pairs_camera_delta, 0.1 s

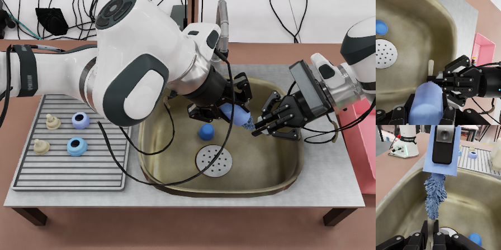R 164 12 745, -80 44 39, -27 -86 43, 12. L 105 -27 671, 57 35 74, 79 -46 -40, 44. Camera 873, 0 -56 -83

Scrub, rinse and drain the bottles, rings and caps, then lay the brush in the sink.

R: position x=-17 y=-5 z=-28 rotation rx=-1.5 ry=+2.2 rz=+0.9 grip=-12 | L: rotation rx=+0.1 ry=+0.0 rz=-0.1 grip=-40
